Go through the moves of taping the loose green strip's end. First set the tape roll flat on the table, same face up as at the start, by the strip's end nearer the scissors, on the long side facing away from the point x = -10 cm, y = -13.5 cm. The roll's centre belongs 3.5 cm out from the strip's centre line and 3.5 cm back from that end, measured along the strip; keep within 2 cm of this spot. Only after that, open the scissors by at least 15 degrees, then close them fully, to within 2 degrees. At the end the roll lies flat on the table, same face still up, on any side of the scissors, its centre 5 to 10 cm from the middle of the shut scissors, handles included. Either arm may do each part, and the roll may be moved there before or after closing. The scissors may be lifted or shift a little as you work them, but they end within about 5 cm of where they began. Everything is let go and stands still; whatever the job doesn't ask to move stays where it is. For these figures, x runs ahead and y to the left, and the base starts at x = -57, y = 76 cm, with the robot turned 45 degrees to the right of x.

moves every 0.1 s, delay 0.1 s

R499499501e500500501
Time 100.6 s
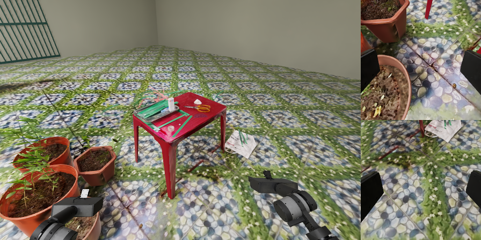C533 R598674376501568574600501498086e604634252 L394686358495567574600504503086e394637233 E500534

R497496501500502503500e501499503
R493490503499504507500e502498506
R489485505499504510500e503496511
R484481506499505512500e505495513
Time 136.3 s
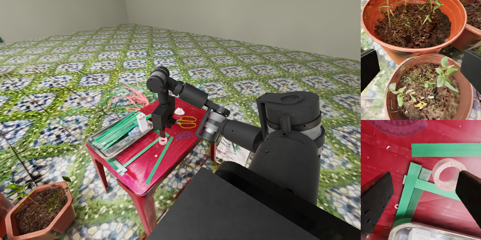C541 R486641384499600501465501406064e543595364 L342683221439567542559504581086e440634144 E448540

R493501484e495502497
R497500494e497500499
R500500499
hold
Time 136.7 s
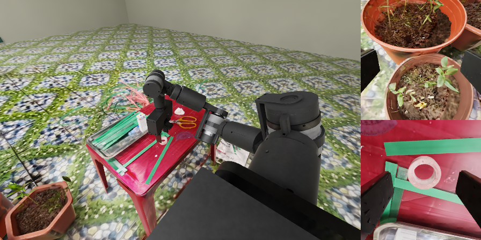C541 R484641379499600501463501407064e541596363 L342683221439567542559504581086e440634144 E448540

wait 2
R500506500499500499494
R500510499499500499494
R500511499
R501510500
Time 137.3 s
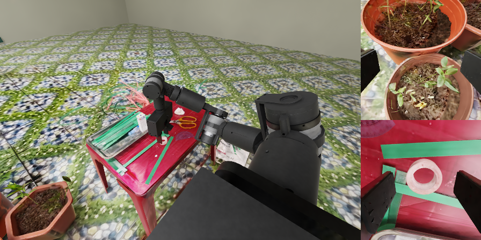C541 R484644378501600500463500407059e541596363 L342683221439567542559504581086e440634144 E448540

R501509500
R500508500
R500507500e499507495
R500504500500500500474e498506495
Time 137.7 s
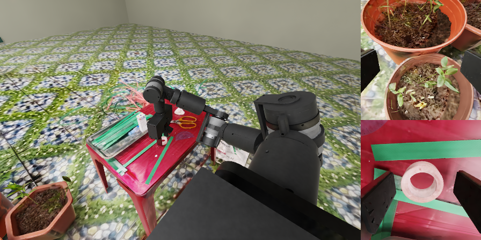C541 R484648378500600500463500407059e542598362 L342683221439567542559504581086e440634144 E448540

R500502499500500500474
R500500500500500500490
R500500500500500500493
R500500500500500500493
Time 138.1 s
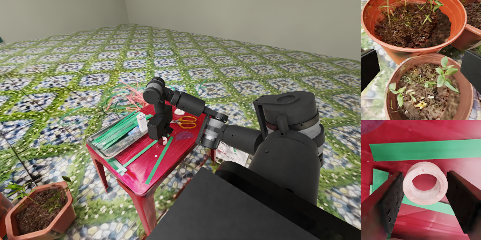C541 R484648378500600500463500407040e541599361 L342683221439567542559504581086e440634144 E448540

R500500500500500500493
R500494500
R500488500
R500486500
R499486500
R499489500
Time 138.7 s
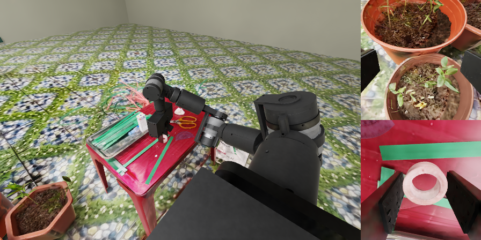C541 R484644378501600500463500407040e541598362 L342683221439567542559504581086e440634144 E448540

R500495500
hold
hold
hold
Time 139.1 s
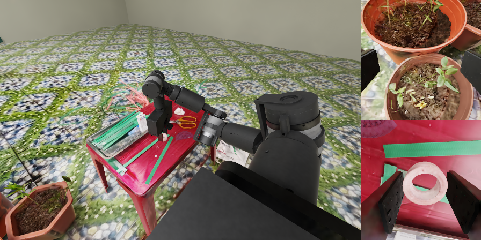C541 R484642378501600500463500407040e540597362 L342683221439567542559504581086e440634144 E448540

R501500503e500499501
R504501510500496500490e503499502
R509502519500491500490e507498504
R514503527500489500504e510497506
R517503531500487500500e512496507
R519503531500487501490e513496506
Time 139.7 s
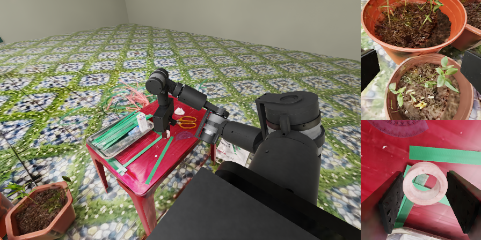C541 R489643386501600499478500403040e543596364 L342683221439567542559504581086e440634144 E448540

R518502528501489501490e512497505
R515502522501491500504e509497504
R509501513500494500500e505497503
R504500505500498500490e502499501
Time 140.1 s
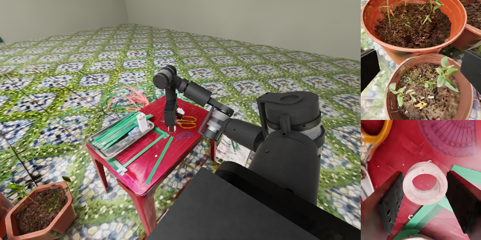C541 R495644397500600500493500400040e547594366 L342683221439567542559504581086e440634144 E448540

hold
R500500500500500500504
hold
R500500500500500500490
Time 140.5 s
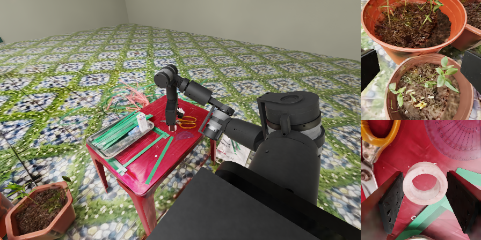C541 R496644398500600500494500400040e547594366 L342683221439567542559504581086e440634144 E448540

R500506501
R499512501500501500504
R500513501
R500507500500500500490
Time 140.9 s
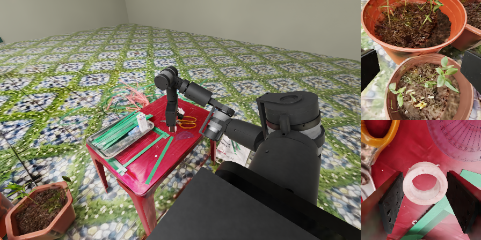C541 R496647398500600500493500400040e548595366 L342683221439567542559504581086e440634144 E448540

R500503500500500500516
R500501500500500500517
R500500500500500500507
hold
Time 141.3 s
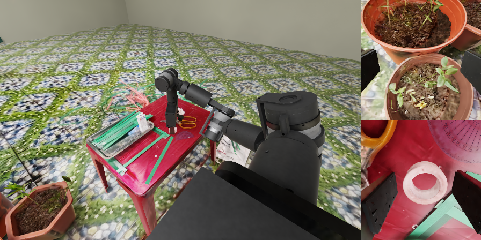C541 R496648398500600500493500400056e548596365 L342683221439567542559504581086e440634144 E448540

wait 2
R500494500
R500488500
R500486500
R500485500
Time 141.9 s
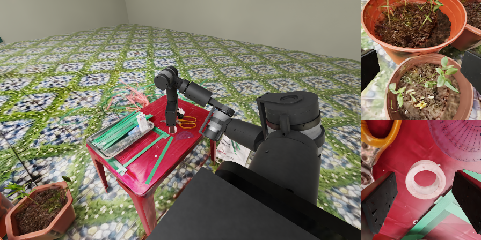C541 R496645399500600501493501400056e547595366 L342683221439567542559504581086e440634144 E448540

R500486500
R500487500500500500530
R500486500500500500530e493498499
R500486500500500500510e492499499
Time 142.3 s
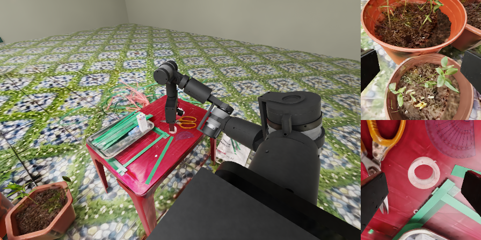C541 R496640398500600500493500400081e546592367 L342683221439567542559504581086e440634144 E448540

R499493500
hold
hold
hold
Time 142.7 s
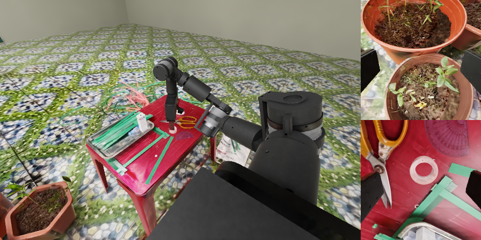C541 R496637398500600500493500400086e545592367 L342683221439567542559504581086e440634144 E448540

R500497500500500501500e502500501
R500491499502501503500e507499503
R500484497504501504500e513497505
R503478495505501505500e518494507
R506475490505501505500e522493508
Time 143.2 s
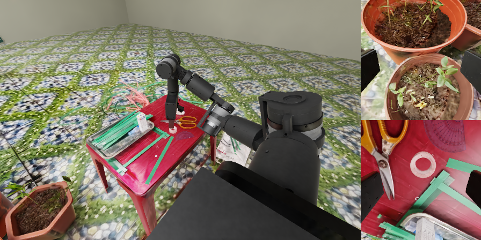C541 R495632397495600504492504400086e548591368 L342683221439567542559504581086e440634144 E448540

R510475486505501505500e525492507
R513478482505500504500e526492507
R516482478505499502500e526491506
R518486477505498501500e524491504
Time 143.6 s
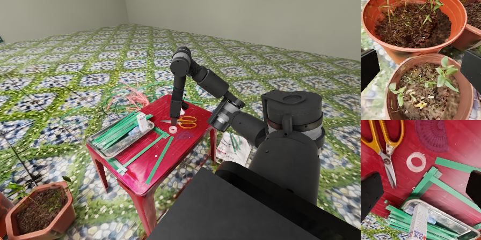C541 R500622391488599512491511401086e558588371 L342683221439567542559504581086e440634144 E448540

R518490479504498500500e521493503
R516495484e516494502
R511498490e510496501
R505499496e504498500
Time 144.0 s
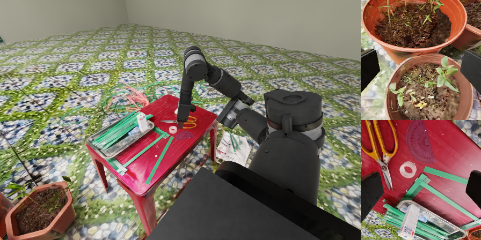C541 R506618383488598516493515401086e566585372 L342683221439567542559504581086e440634144 E448540

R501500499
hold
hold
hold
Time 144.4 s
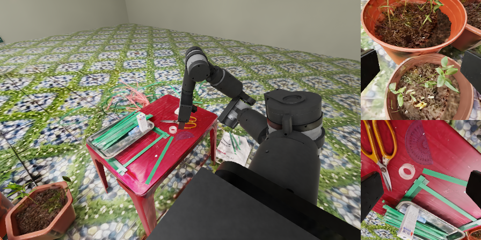C541 R507618382488598516493515401086e567585372 L342683221439567542559504581086e440634144 E448540

hold
hold
hold
hold
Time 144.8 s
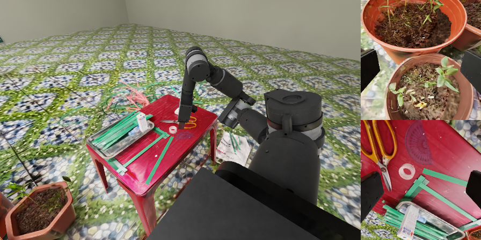C541 R507618382488598516493515401086e567585372 L342683221439567542559504581086e440634144 E448540

hold
hold
hold
hold
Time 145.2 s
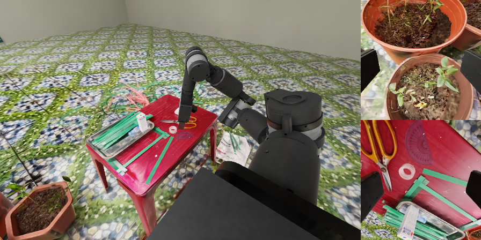C541 R507618382488598516493515401086e567585372 L342683221439567542559504581086e440634144 E448540

hold
hold
hold
hold
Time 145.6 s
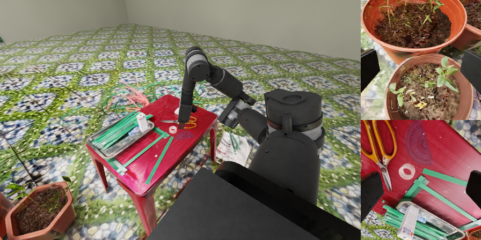C541 R507618382488598516493515401086e567585372 L342683221439567542559504581086e440634144 E448540

done
